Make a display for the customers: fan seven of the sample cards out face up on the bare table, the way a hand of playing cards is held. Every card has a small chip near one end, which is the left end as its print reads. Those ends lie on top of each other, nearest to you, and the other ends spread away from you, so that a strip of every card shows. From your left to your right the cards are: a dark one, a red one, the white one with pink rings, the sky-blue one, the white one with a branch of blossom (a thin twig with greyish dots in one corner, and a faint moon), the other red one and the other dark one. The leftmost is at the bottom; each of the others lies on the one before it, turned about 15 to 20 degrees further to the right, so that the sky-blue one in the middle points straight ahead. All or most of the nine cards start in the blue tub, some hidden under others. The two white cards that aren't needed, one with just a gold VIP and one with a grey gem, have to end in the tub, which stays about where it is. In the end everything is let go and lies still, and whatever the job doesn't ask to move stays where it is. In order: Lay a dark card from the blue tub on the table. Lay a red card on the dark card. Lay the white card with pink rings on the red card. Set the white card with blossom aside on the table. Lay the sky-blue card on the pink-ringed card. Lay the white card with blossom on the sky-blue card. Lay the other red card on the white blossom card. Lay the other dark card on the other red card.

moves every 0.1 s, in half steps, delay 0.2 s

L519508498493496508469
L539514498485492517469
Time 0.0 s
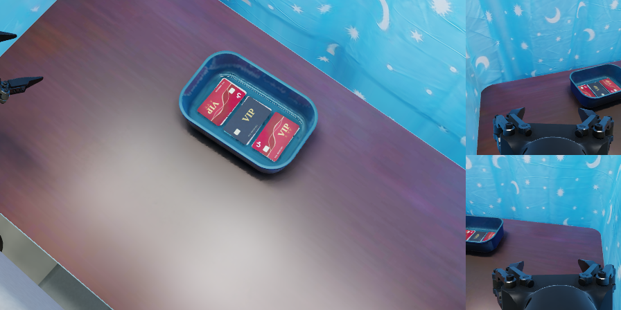C572 R543718259533559574591500459090e460648134 L420715363569557544554499416089e322674257

L568508496487496515478e388390711
L571528480485498519495e417390742
L568534477483498518500e472430722
L570532479485498517500e516470703
L570524489488498514500
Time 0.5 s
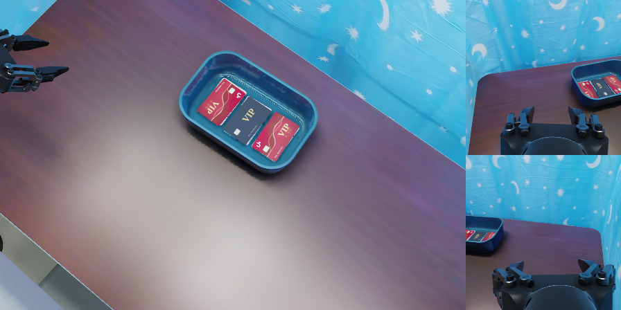C572 R543718259533559574591500459090e460648134 L431719363559569542561496421059e311663289

L571522493490498513500
L572520498490498513500e583532636
L572520498490496513500e593532623
L570520502491496515500
L573520499490496513500
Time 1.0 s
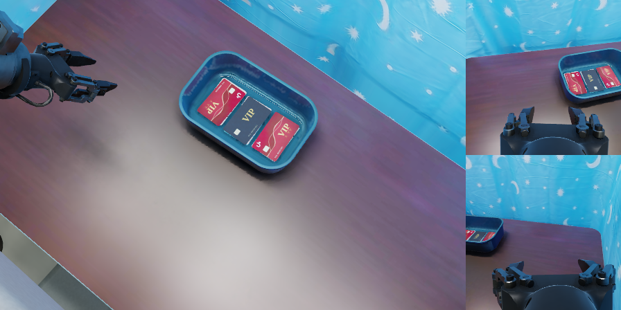C572 R543718259533559574591500459090e460648134 L449725359548581535564495424059e324665329

L576520500489496511500e610546567
L571520500489494511500
L571520503490494513500
L571522500490494513500e610526541
L571522503490494513500
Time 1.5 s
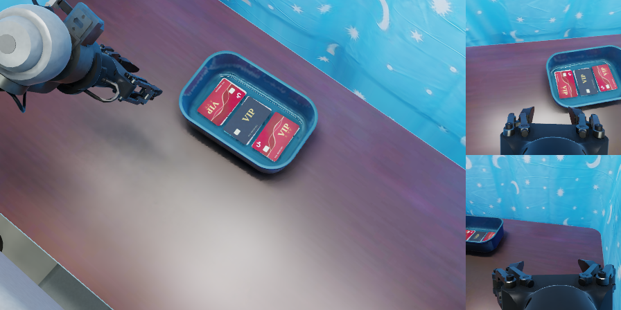C572 R543718259533559574591500459090e460648134 L466731358536589528568495427059e351677347

L570524502490494513500
L568524500488494514500e603480544
L562522502488494514500e593456552
L559520510491492515500
L555520503488492514500
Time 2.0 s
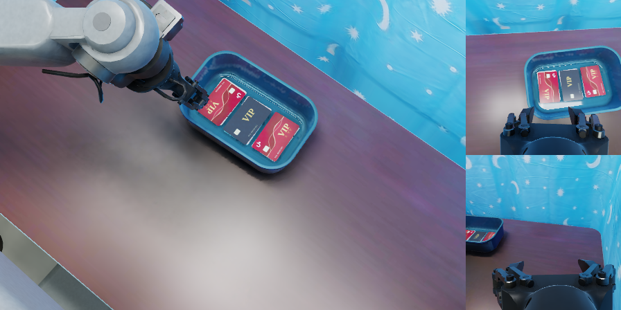C572 R543718259533559574591500459090e460648134 L484737356524595519572495431059e378680356

L545518503490494513500e575462525
L524510512496496508500e543460523
L519508508496496508500
L520508502493494511500
L524508502492496509500e547466512
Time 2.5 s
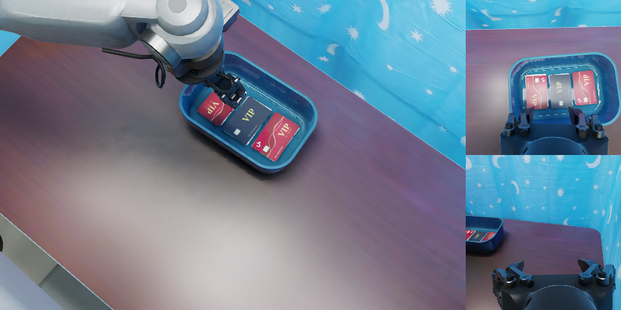C572 R543718259533559574591500459090e460648134 L494740356515598512576496435059e395671363

L518508504493496508500e538456516
L513504510498496507500
L512504503496496508500
L510504503495496509500e535466509
L511504504493496508500e534456511
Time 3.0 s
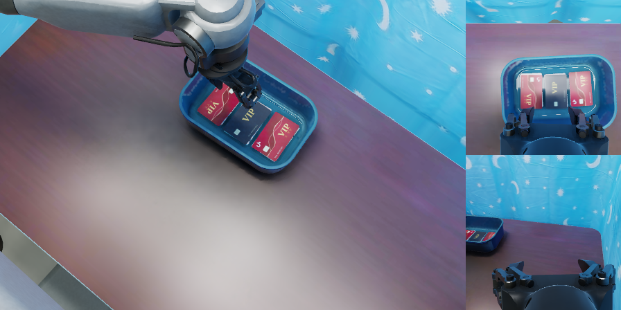C572 R543718259533559574591500459090e460648134 L499742355507600506578498438059e405665365

L510502510495496509500
L508504507493496508500
L505502504e516476505
L499500506e508478507
L499498506
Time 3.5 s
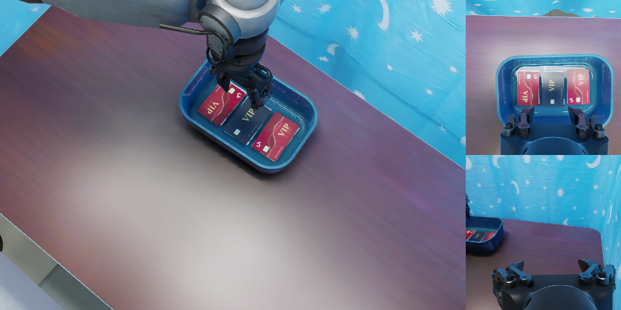C572 R543718259533559574591500459090e460648134 L502743355501600499580499440059e412659366

hold
hold
L502520503501500502485
L506538505501500502485
L509548498500502500489
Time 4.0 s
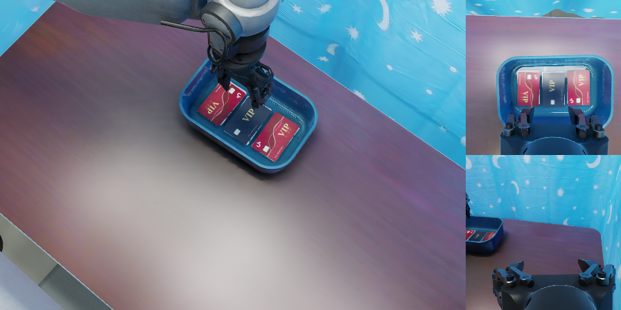C572 R543718259533559574591500459090e460648134 L502743356500600500580500440057e413657366

L507544499e517490499
L506536498e518482501
L505524506
L504512505
L503512500
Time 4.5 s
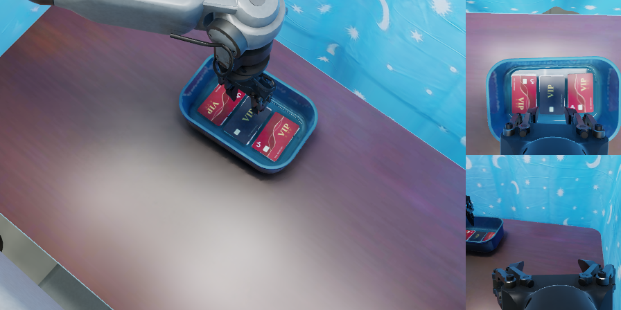C572 R543718259533559574591500459090e460648134 L503752356500600500580500440044e416657365

L503516498
L503518498e512492499
L503514498e512490499
L504510502
L506510501
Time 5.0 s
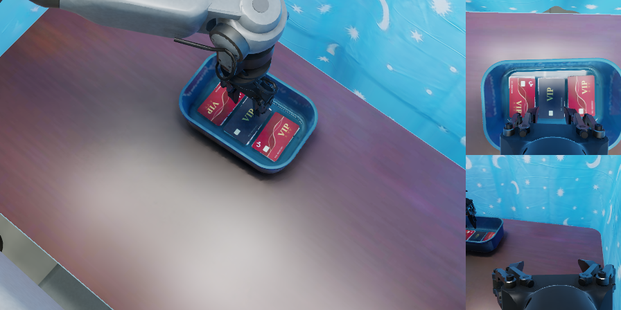C572 R543718259533559574591500459090e460648134 L504756356500600500580500440044e418657364

L503512500
L500508497
L500504497
hold
hold
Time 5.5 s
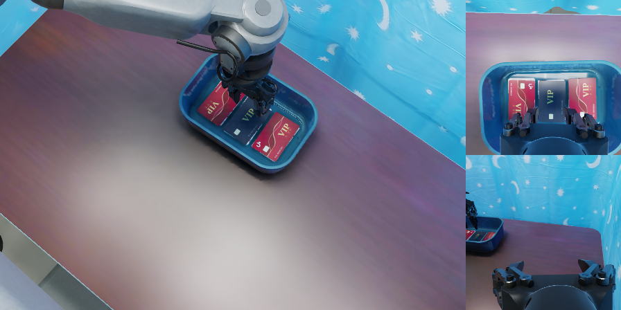C572 R543718259533559574591500459090e460648134 L505758357500600500580500440044e419658364

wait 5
L500520500
L500534500
L496538498
L497530500
L500524500
L500520500
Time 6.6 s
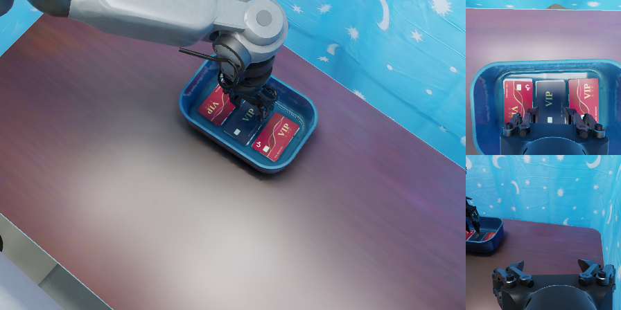C572 R543718259533559574591500459090e460648134 L505764357500600500580500440044e420660363

L500516500
L498514501
L498512501
L498512501
L500510500
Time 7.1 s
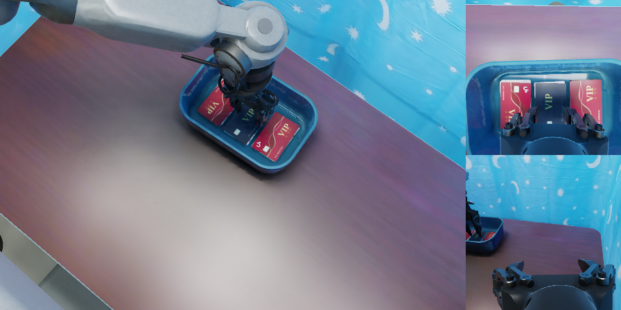C572 R543718259533559574591500459090e460648134 L505768357500600500580500440044e421662361

L500508500
L500506500
L498504501
hold
hold
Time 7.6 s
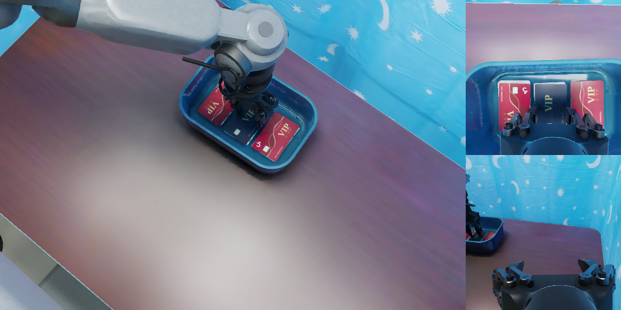C572 R543718259533559574591500459090e460648134 L506770357500600500580500440044e422663361

hold
L497498500
L497494500
L500494500500502500515
L501496502500502500515
L502496503500500500510
L501498504
L502500503
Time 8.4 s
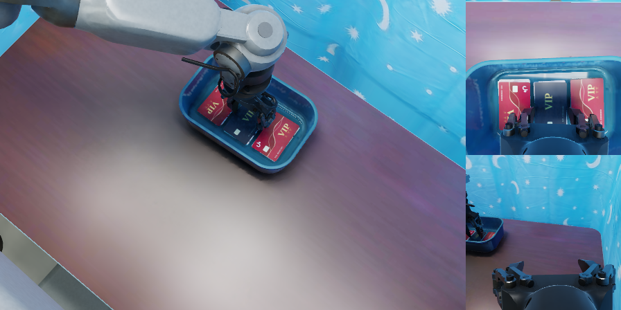C572 R543718259533559574591500459090e460648134 L505770356500600500579500439056e422663361

L503502500
L501502502
hold
hold
hold
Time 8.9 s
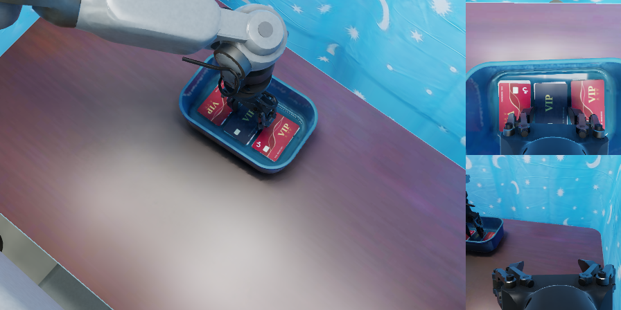C572 R543718259533559574591500459090e460648134 L505770357500600500579500439058e422663361

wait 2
L500500500500500500495
L500500500500500500495
L500500500500500500494
L500500500500500500494
L500500500500500500494
L500500500500500500495
L500500500500500500507
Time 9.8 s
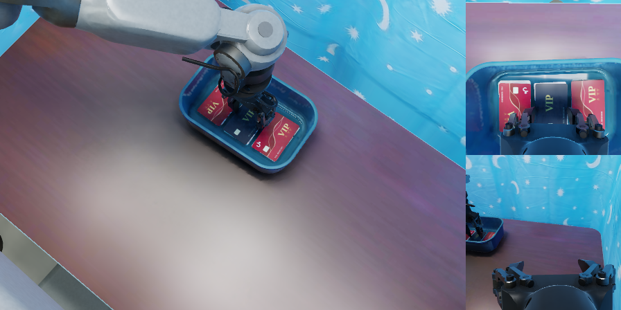C572 R543718259533559574591500459090e460648134 L505770357500600500579500439053e422663361

L500482500
L500462500
L504432502500494500500
L505414504502490499500
L507416502500478497500
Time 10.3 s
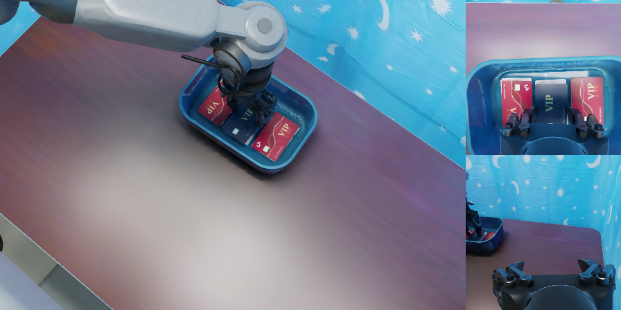C572 R543718259533559574591500459090e460648134 L504766356499600499580500440053e421661362

L506428501500468497500
L503458500502480499500
L503482500e494506499
L500496500e496512498
hold
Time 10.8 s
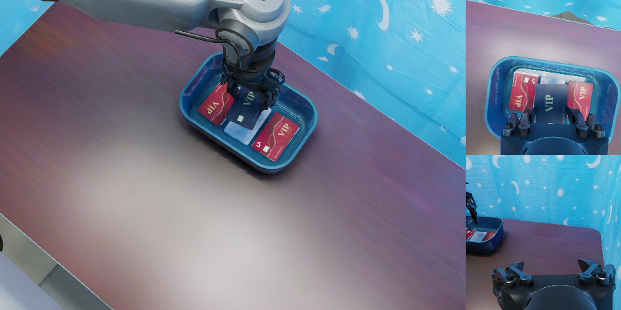C572 R543718259533559574591500459090e460648134 L505751357500600500589500455053e418655365

hold
hold
hold
hold
hold
hold
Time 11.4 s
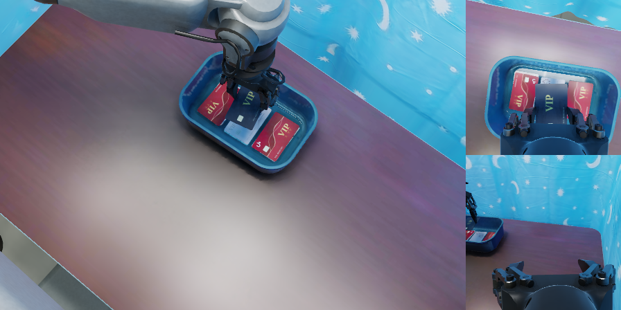C572 R543718259533559574591500459090e460648134 L505751357500600500589500455053e417657365

hold
L483500485500488500500
L470500470500476500500
L456502453497478500500
L449502444497482500500
L450500448498484501500e452528500
L451500447500486500500e455530497
L452502444499484498500
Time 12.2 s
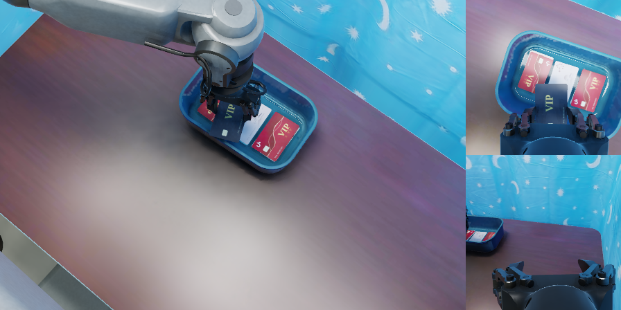C572 R543718259533559574591500459090e460648134 L496751349500600500596500472053e408659367

L446502443497484500500
L447510445497484500500
L448516446500484500500
L448520446500484500500
L451532447499484498500
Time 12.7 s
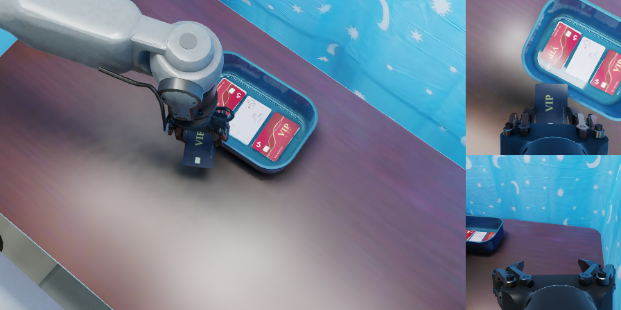C572 R543718259533559574591500459090e460648134 L483752337500600500599500488053e397664366

L453542453499482498500
L457542457498484501500
L465542464498484501500
L474540472500482500500
L476538476498484501500
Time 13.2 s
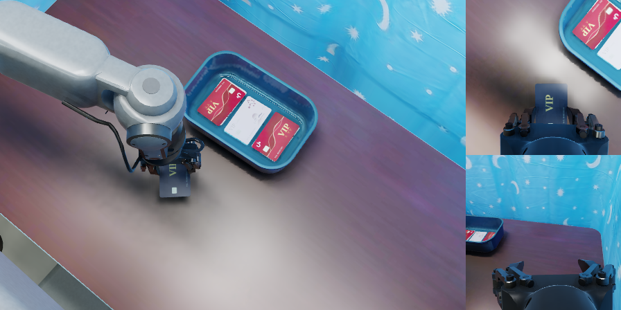C572 R543718259533559574591500459090e460648134 L473759327500600500600500503053e389669364

L487524483498492501500
L491522492500492500500
L495524496502492499500
L492526496500492500500
L493522498500494500500
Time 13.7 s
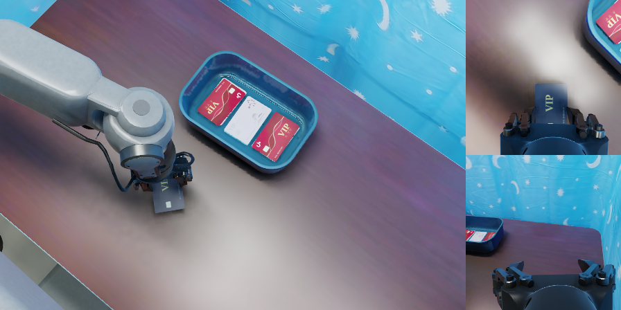C572 R543718259533559574591500459090e460648134 L468767322501600500599499516053e386674361

L496518498500494500500
L498510501e494516489
L498510501e496516488
L499512498
L500516500
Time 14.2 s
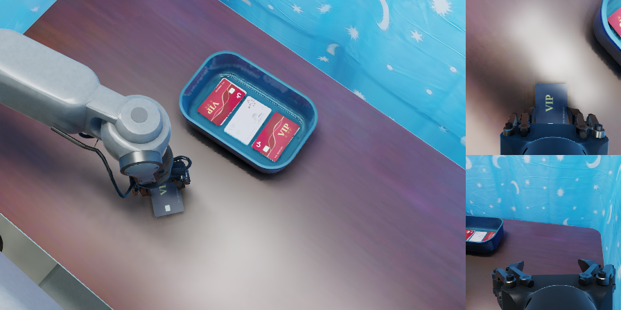C572 R543718259533559574591500459090e460648134 L467770322501600500598499520053e385677360

L501516502
L502510499500500500514
L502504499500500500506
hold
hold
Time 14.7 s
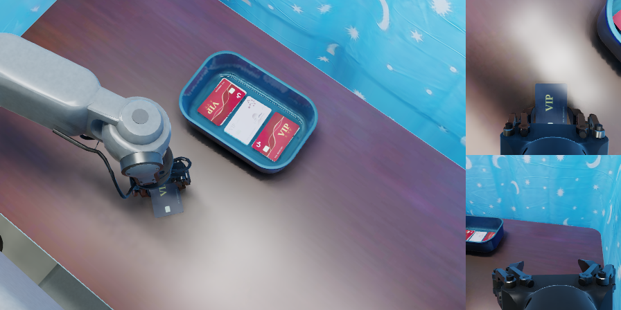C572 R543718259533559574591500459090e460648134 L467773322501600500598499520056e384678359

hold
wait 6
L500482500
L501462502500502500500
L513434520500516500500
L525420542500528500500
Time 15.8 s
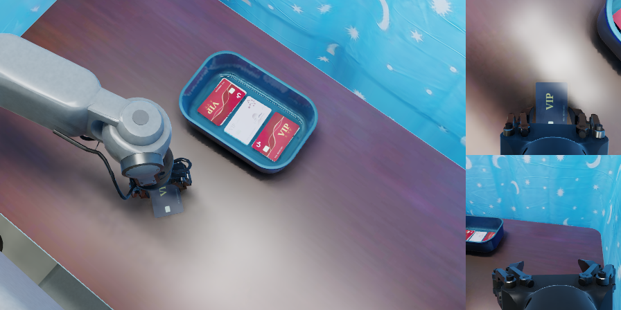C572 R543718259533559574591500459090e460648134 L467771322500600500598500520059e385677359

L539420563502532499500
L544430573502532499500
L543452575502528499500
L541468572502524499500
L533478563502520499500
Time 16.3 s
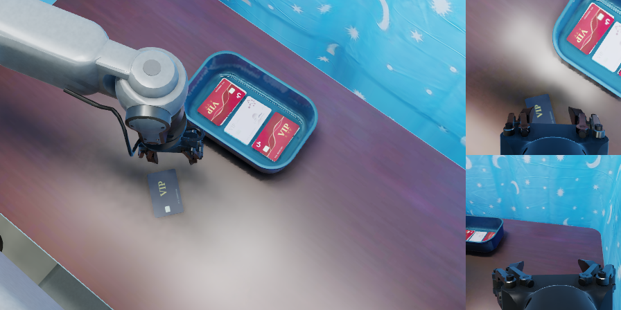C572 R543718259533559574591500459090e460648134 L473756331500600499600500496059e388668365

L536484566502520499500
L539490566500520500500
L539492566500518500500
L537496567502520499500
L537498567502522499500
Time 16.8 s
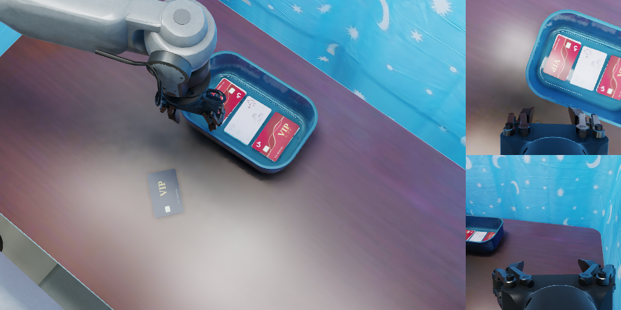C572 R543718259533559574591500459090e460648134 L482751346500600499597500474059e394663367

L532498561503518500500
L526504550503518500500
L521510540500518500500
L516512533500514500500
L513508530500512500500e522476506
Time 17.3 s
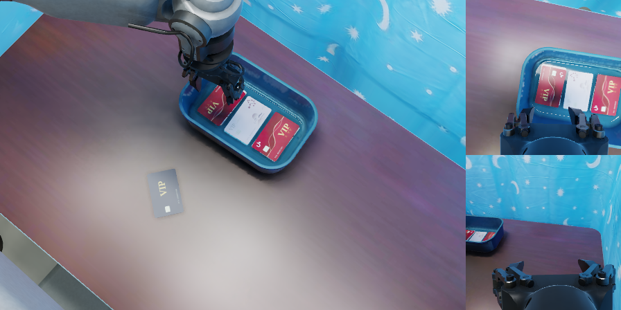C572 R543718259533559574591500459090e460648134 L491752361500600499589500454059e402660367

L509502518500506500500e518472507
L503504513503508500500
L501510504503510500500
L501512502500510500500
L501512502500510500500
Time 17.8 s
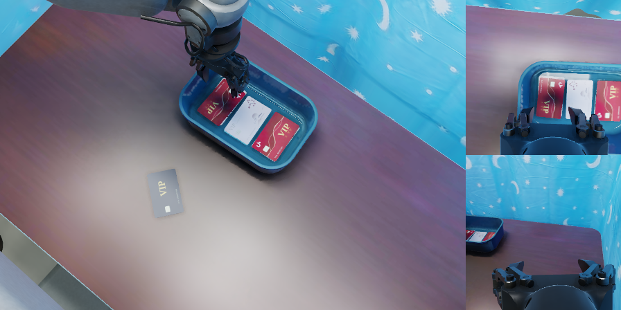C572 R543718259533559574591500459090e460648134 L493755366500600500584500445059e406657368

L500514503500508500500e511484504
L500512500500508500500e511480504
L499506508501508502500
L502502506
L502500503
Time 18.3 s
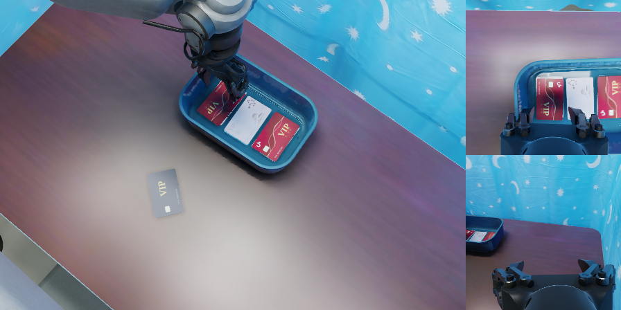C572 R543718259533559574591500459090e460648134 L493758365500600499579500438059e408655368

L502498503
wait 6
L500518500
L500534500
L493540498
L493534498
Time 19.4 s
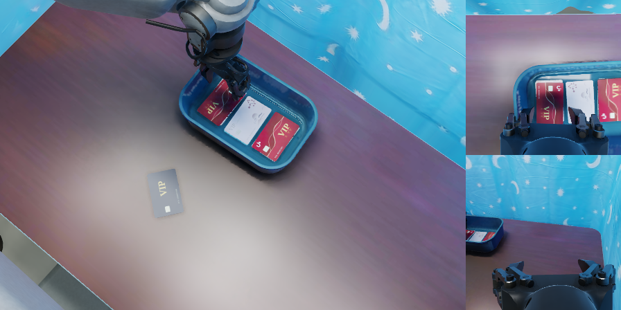C572 R543718259533559574591500459090e460648134 L494760366501600500578500437059e409656368

L496526498
L496524498
L496520498e507494499
L496518498e508490501
L498512501
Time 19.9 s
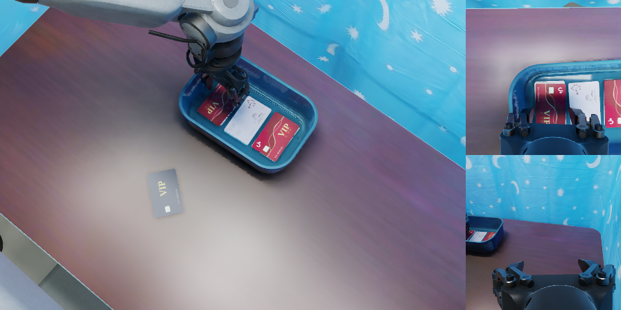C572 R543718259533559574591500459090e460648134 L493767366500600500578500437059e410659366

L498512501
L498510501
L496510498
L498510497
L498508497e506492501
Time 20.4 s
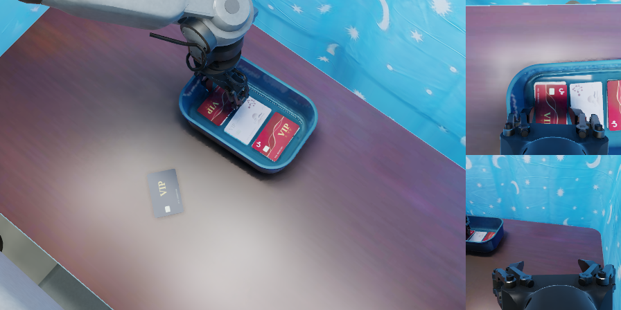C572 R543718259533559574591500459090e460648134 L493769367500600500578500437059e412658366

L498506497e504490502
hold
hold
hold
hold
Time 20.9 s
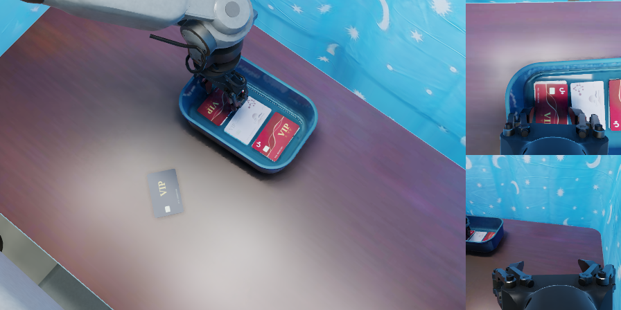C572 R543718259533559574591500459090e460648134 L493770366500600500578500437059e413657366

L500500500500500500495
L500500500500500500495
L500500500500500500494
L500500500500500500494
L500500500500500500494
L500500500500500500495
L500500500500500500495
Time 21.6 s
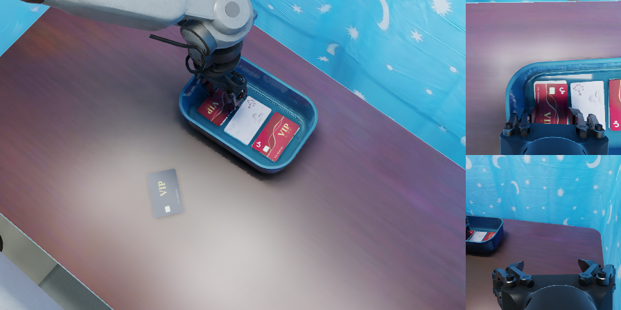C572 R543718259533559574591500459090e460648134 L493770366500600500578500437054e413657366

L500480500500500500507
L500460500
L501434502502506499500
L500418500502510499500
L502422499499524498500
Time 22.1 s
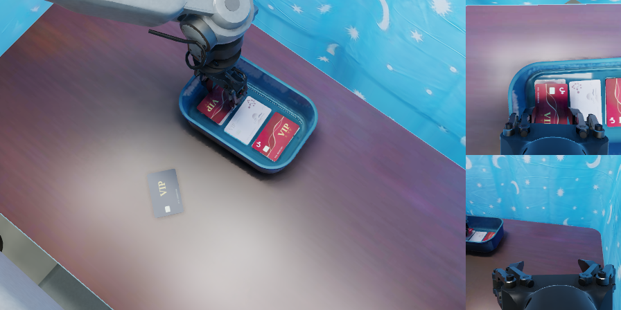C572 R543718259533559574591500459090e460648134 L493765366499600500578500437053e412653368

L503432500499536498500
L496462505503522500500
L488482517506510505500
L487504503
L496502501e496506501
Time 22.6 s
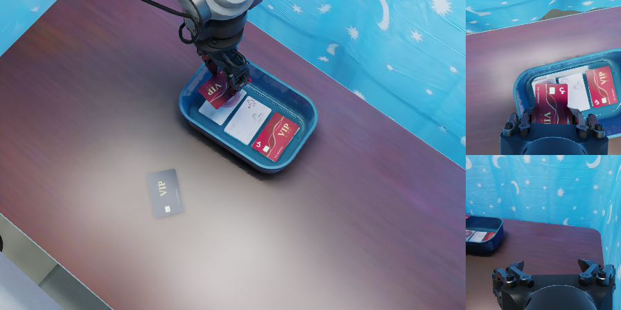C572 R543718259533559574591500459090e460648134 L494750366501600499566499425053e416632370

Le490512503
Le490512503
Le490512503
Le490512503
L498500501500542500500
L499502498500586500500
L487490523507616502500e644350401
L468486537508630507500e589404429
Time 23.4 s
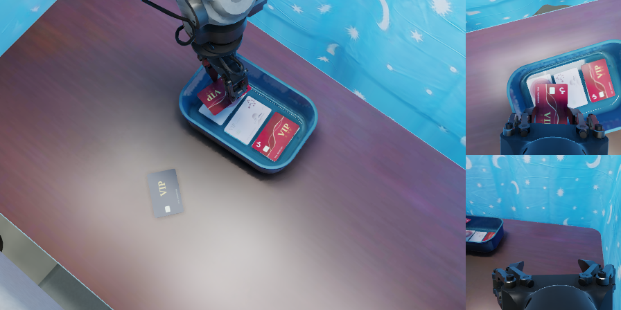C572 R543718259533559574591500459090e460648134 L496752362502600497556496417053e423624367

L465486527506638508500e552444452
L471490512505638509500e532468470
L474494502502636509500e518480481
L479498496501634507500
L474498480501600507500
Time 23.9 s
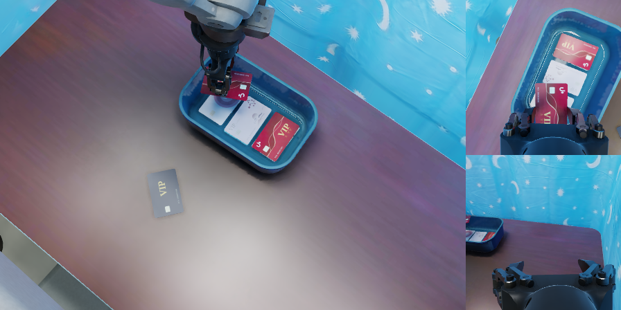C572 R543718259533559574591500459090e460648134 L495751367503600501468502405053e439607357

L468498462502554506500e473496518
L466500443500534503500e451506538
L466502423494526499500
L468502426496524501500
L465498436498524501500e471502518
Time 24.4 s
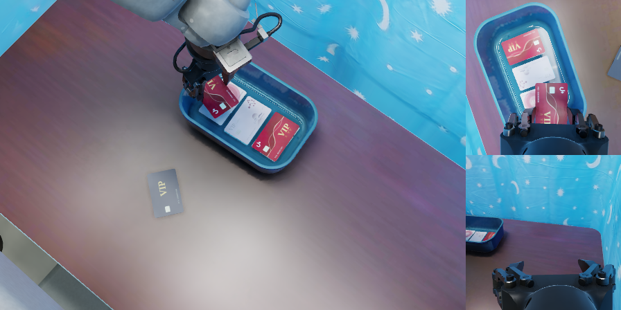C572 R543718259533559574591500459090e460648134 L488751360500600502417501445053e436605357

L465498436500524500500e466510524
L463502423496522501500
L464510424496524501500
L465516431498526501500e495516509
L464518434498526501500e493524511
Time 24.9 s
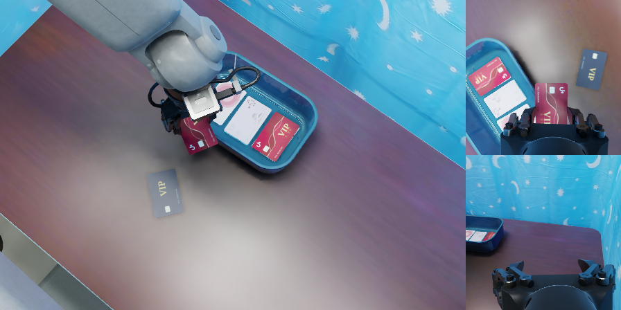C572 R543718259533559574591500459090e460648134 L481751346500600501408500461053e432605360

L462530431497524502500
L465540439498526501500
L470540448498526501500e512540503
L473540458498526501500e505546506
L479540463498522501500
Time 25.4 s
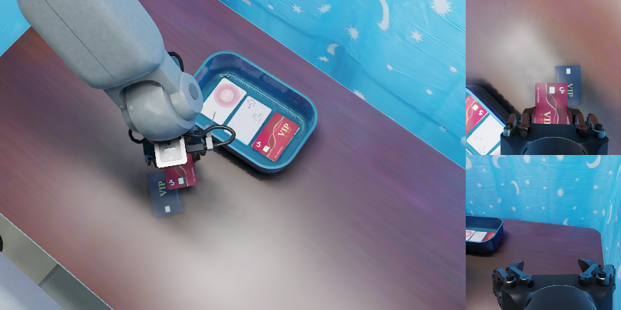C572 R543718259533559574591500459090e460648134 L474757331501600501401501483053e434609360

L480536468500520503500
L487522480498514501500
L491520489498510501500e487534513
L494522495500510500500e482540516
L494522489498508501500
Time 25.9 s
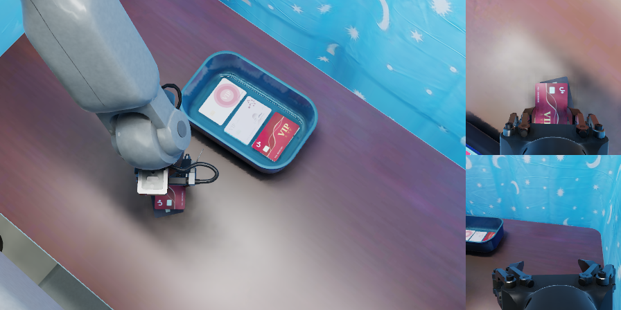C572 R543718259533559574591500459090e460648134 L470766324500600501400500503053e437618360

L498516494498508501500
L498514497500506500500e491526507
L497514500e483532511
L496514495
L502512499
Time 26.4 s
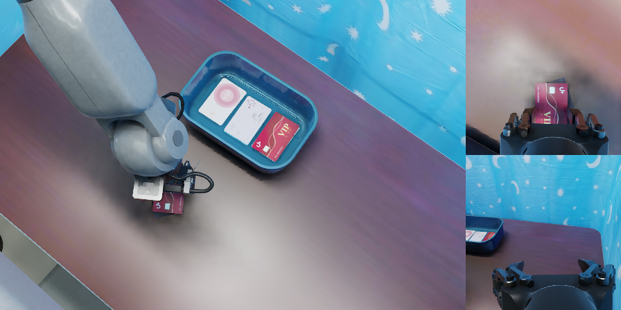C572 R543718259533559574591500459090e460648134 L469770323500600501401500510053e434625362

L500512500
L500508500500500500514e488520507
L499504498501502502506e488516507
hold
hold
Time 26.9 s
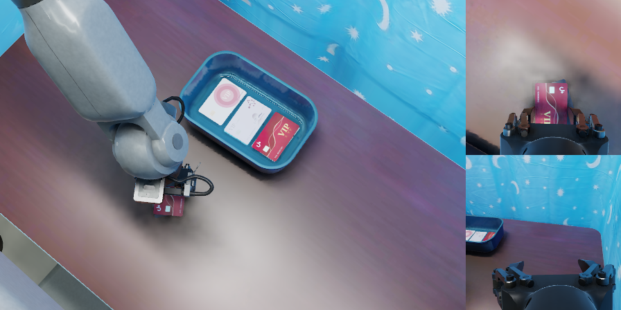C572 R543718259533559574591500459090e460648134 L469772323500600501401500510059e433629363

hold
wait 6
L501480502
L501462502
L512436519499508498500e468454515
L517424535499516498500e459442516
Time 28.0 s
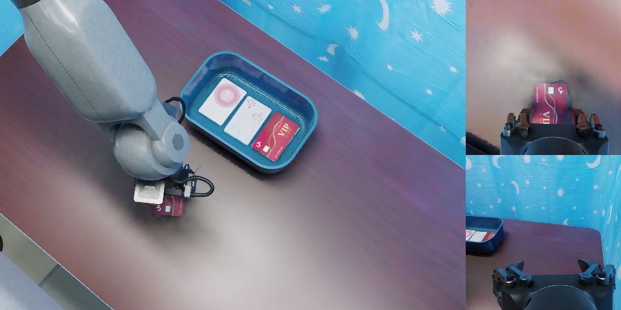C572 R543718259533559574591500459090e460648134 L469771322499600501401499511060e431628364

L533424558500518497500
L537432567500520500500
L540454575502516499500
L540470578503514498500e470492510
L529482566502512499500e471508512
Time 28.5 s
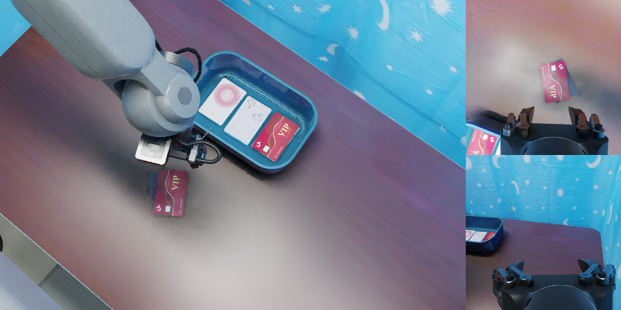C572 R543718259533559574591500459090e460648134 L474755331499600499403499525060e426615366

L534490560499510498500
L533496563500512500500
L534496567503510500500
L531500567503512500500e494520505
L533502565500514500500e493528508
